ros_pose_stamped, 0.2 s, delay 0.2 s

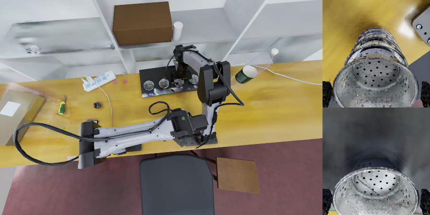R 398 -151 54, -2 0 -100, 11 -99 0, 92. L 45 -54 149, 0 1 -100, -70 -71 -1, 93. Camera 0 0 700, 32 -1 -95, -9 -100 -2
right_pose: {position: {x: 0.3977, y: -0.1513, z: 0.0536}, orientation: {x: 0.998, y: 0.057, z: -0.009, w: 0.001}}
right_gripper: {position: 0.0924}
left_pose: {position: {x: 0.0448, y: -0.0543, z: 0.1488}, orientation: {x: -0.925, y: 0.379, z: 0.001, w: 0.004}}
left_gripper: {position: 0.0933}

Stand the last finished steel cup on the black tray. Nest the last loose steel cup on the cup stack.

right_pose: {position: {x: 0.3954, y: -0.1537, z: 0.0842}, orientation: {x: 0.998, y: 0.057, z: -0.009, w: 0.001}}
right_gripper: {position: 0.0936}
left_pose: {position: {x: 0.0447, y: -0.0513, z: 0.1796}, orientation: {x: -0.923, y: 0.384, z: 0.001, w: 0.007}}
left_gripper: {position: 0.0938}
